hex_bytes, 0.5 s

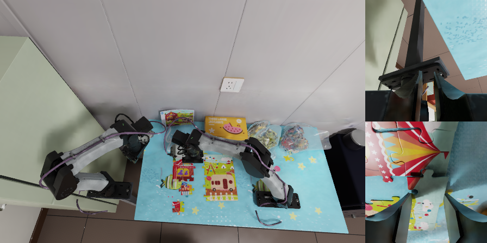R 88 982 308, -1 100 1, 0 -1 100, 44. L -223 885 267, 0 100 0, 86 0 -52, 16. Camera 1001, 0 88 47, 100 -1 0

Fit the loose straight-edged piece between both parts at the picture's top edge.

8068087CF800800800FFF800800800800800800D24
